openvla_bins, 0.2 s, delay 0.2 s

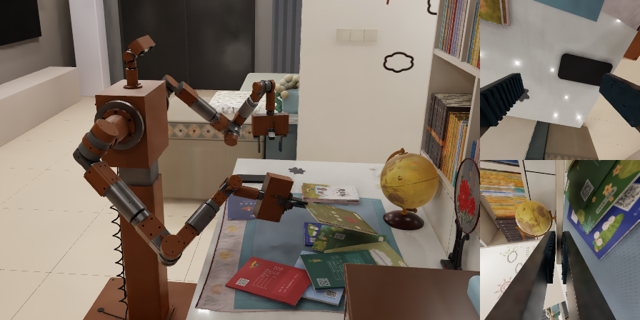R 220 153 1764, 92 21 33, -30 92 26, 6. L 133 -50 2248, 1 94 34, -99 5 -13, 88. Base. Head 0 52. Camera 877, 0 -94 -34

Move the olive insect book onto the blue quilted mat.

127 128 126 127 129 128 0 128 128 128 128 128 128 254 128 128 128 128 128
